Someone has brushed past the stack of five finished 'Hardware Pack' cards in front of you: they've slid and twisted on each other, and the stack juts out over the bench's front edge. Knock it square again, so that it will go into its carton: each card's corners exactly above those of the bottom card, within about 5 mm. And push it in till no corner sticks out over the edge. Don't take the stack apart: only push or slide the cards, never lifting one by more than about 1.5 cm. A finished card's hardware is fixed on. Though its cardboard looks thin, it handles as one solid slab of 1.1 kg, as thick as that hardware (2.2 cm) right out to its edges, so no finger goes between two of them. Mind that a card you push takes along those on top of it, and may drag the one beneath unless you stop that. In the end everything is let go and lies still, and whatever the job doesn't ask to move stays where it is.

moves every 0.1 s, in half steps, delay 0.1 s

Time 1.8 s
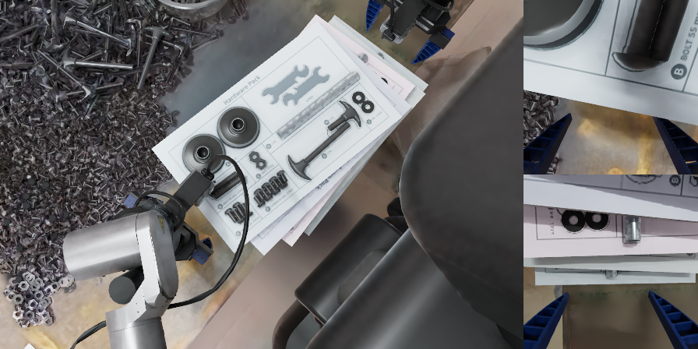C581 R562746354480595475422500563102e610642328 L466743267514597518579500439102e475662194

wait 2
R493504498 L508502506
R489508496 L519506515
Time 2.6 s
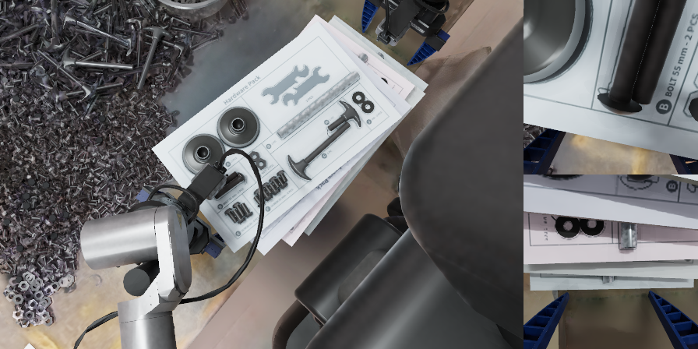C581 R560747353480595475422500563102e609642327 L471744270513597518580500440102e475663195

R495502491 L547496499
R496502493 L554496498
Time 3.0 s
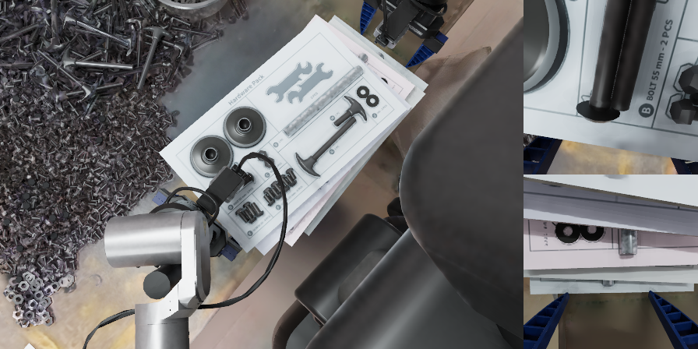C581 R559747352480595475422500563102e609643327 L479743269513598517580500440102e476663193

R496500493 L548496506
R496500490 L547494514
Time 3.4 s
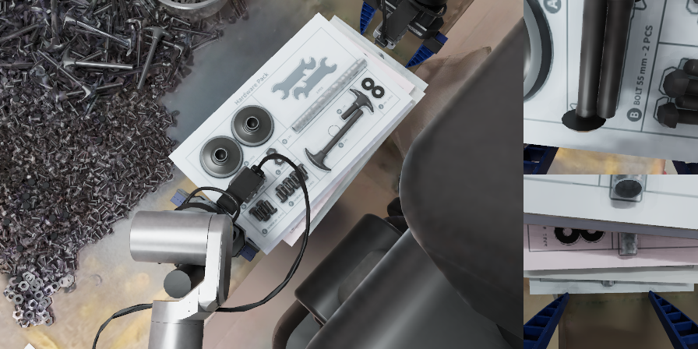C581 R559747352480595476422500563102e610643327 L486743268512598516580500440102e476663193

R495500491 L555492523504504496500e495498518
R496500490 L550492523
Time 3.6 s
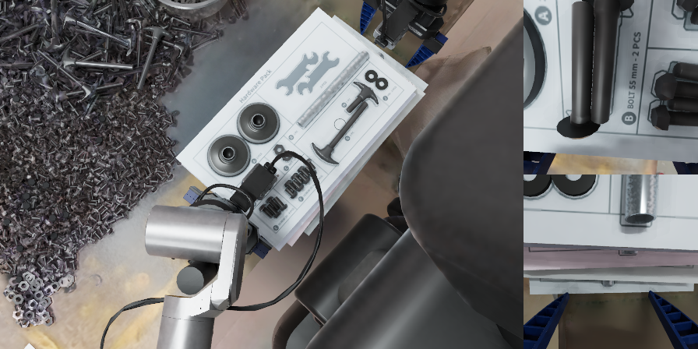C581 R559747352480595476422500563102e610643327 L491743270513598517579500439102e477664194

R496500490 L544490528
R495500491 L542488535
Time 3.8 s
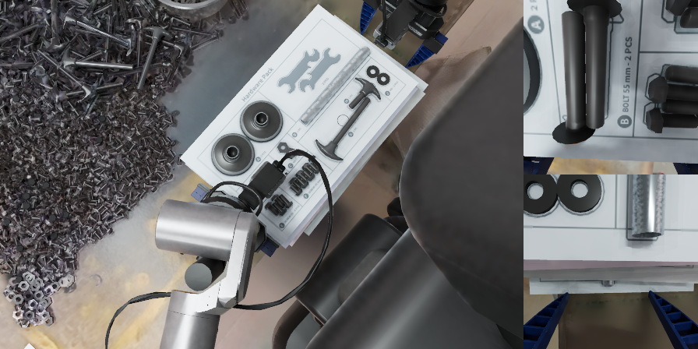C581 R559747352480595476422500563102e610643327 L494743271513598516579500439102e477664196

R495500491 L532488539e492496536
R496500490 L534486545506502498500e488494538
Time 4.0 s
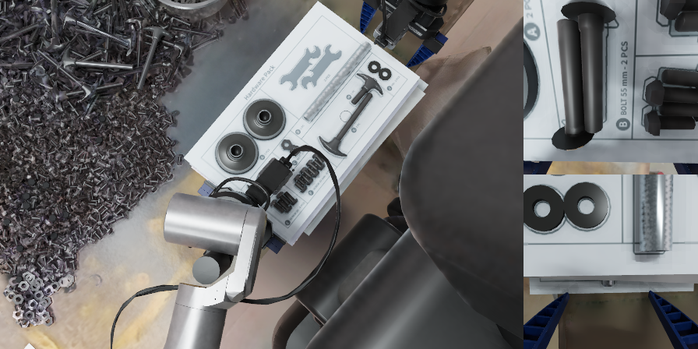C581 R559747352480595476422500563102e610643327 L496743271512598515579499439102e477664198

R496500490 L538482543507502496500
R500500500500500500500 L500500500500500500500
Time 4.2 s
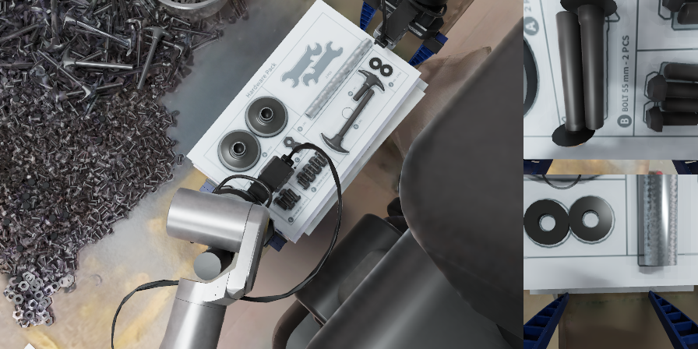C581 R559747352480595476422500563102e610643327 L496743272512598514579499439102e477664199

L500500500
L489502496
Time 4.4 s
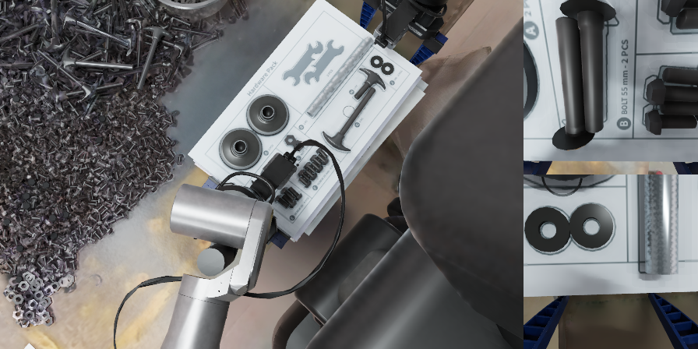C581 R559747352480595476422500563102e610643327 L496743273512598514579499439102e477664200

L497500503
L496500501
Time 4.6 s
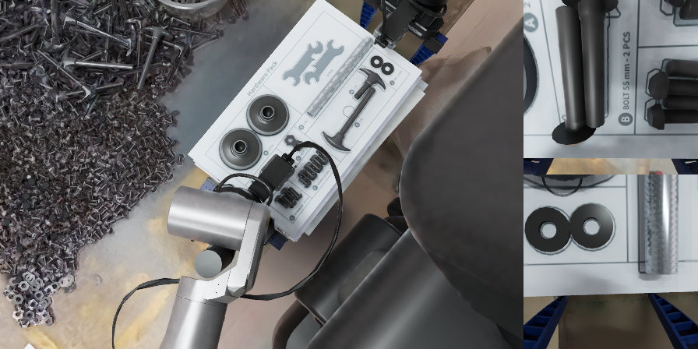C581 R559747352480595476422500563102e610643327 L496743272512598514579499439102e477664199

hold
hold
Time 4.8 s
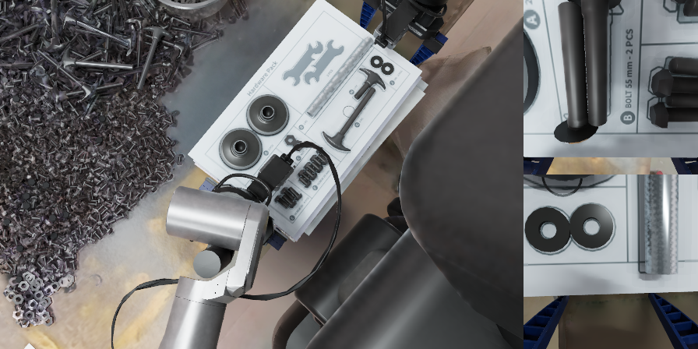C581 R559747352480595476422500563102e610643327 L496743272512598514579499439102e477664199

R497500497 L510496505503498500500
R496502496 L519494510
R495502494 L525490510504500499500
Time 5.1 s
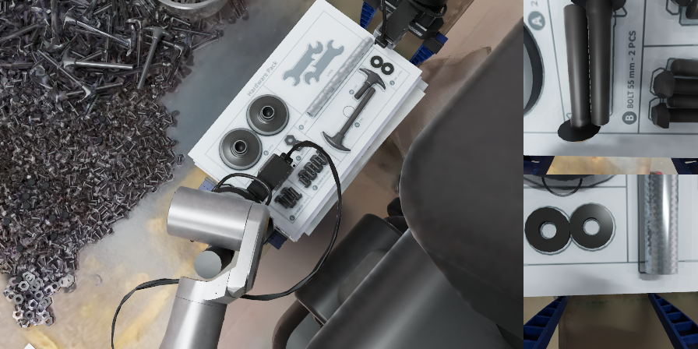C581 R559747352480595476422500563102e610643327 L496743273512598515580500440102e477664199

R493500493 L525488510504502496500e487492506
R492500491 L530484513506502495500e480490507
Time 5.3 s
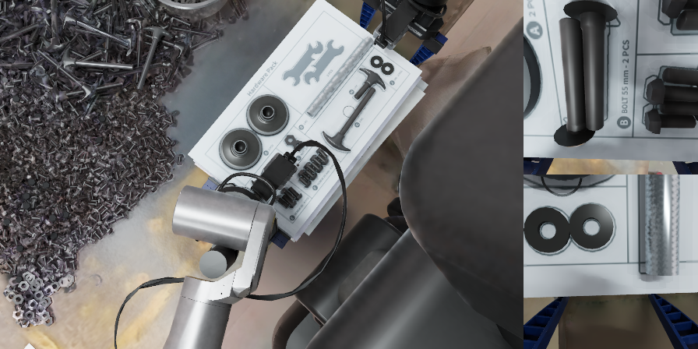C581 R559747352480595476422500563102e610643327 L497742273511598515580501440102e477664199

R491500490 L532482517506502495500
R491500490 L533482522507502493500
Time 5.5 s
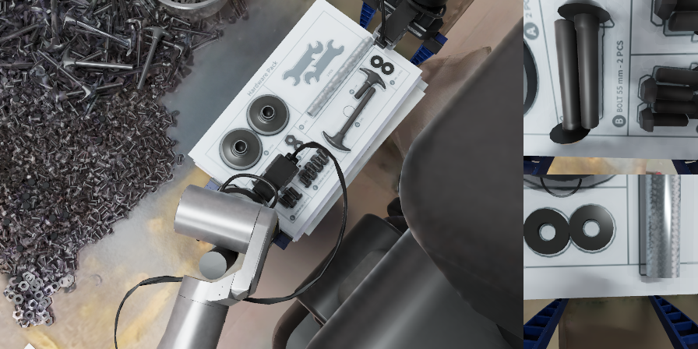C581 R559747352481595477422500563102e610643327 L498742272511598515580501440102e475663200

R491500490 L534480523507502493500
R491500490 L538482525507502493500e491494514
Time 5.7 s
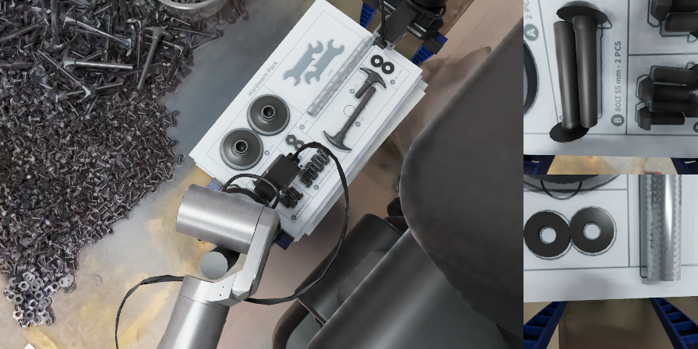C581 R559747352481595477422500563102e610643327 L498742272511598515580501440102e474662200

R491500490 L542482527507502493500e488492516
R491500490 L542484527509502492500
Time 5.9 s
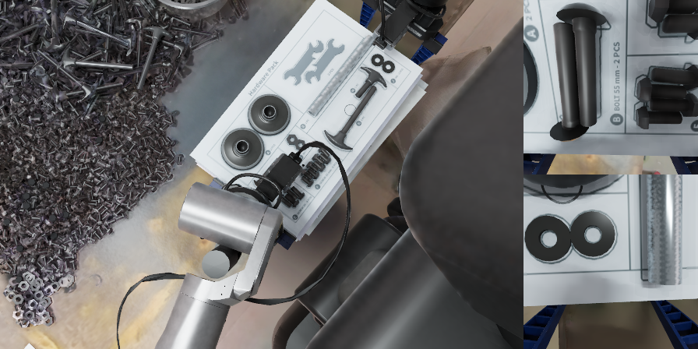C581 R559747352481595477422500563102e610643327 L499741272511598515580501440102e474662201

R491500490 L545484527509502492500
R491500490 L549482526509502492500
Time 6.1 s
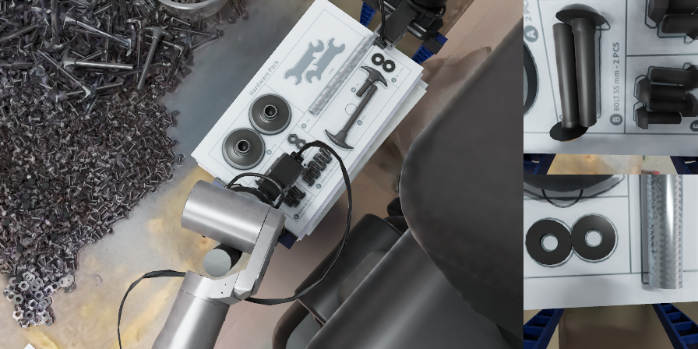C581 R559747352481595477422500563102e610643327 L500741273510598515580501441102e473661201

R491500490 L554482527509502492500e496496517
R491500490 L556482527509504492500e493494522
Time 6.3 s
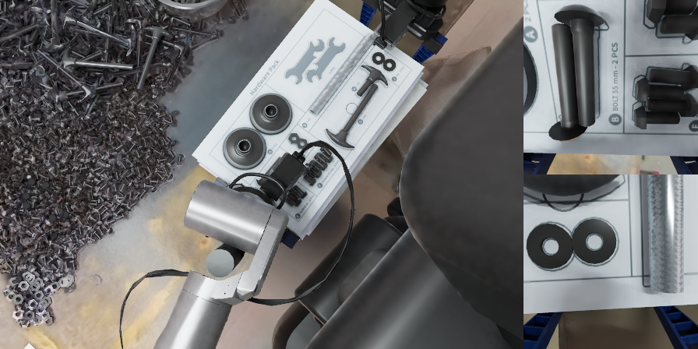C581 R559747352481595477422500563102e610643327 L501741273510598515581501441102e473661202

R491500490 L551482527507506493500
R491500490 L547482525507506493500
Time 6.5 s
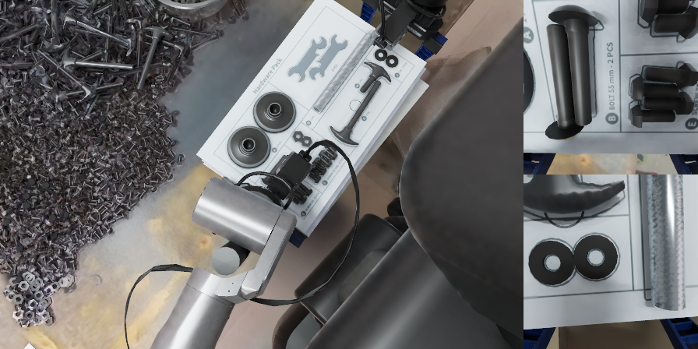C581 R559747352481595477422500563102e610643327 L503741273510598515581501441102e472661203

R491500490 L549482526506506495500
R491500490 L554482527505506493500e498496531
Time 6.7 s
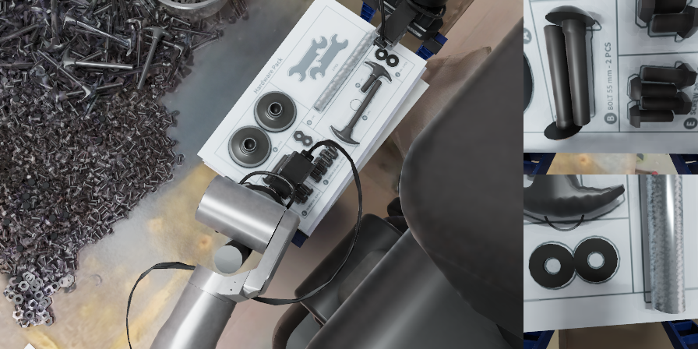C581 R559747352481595477422500563102e610643327 L503741273509598515581501441102e472661205

R491500490 L555482529506508492500e495492534
R491500490 L552482529507508493500
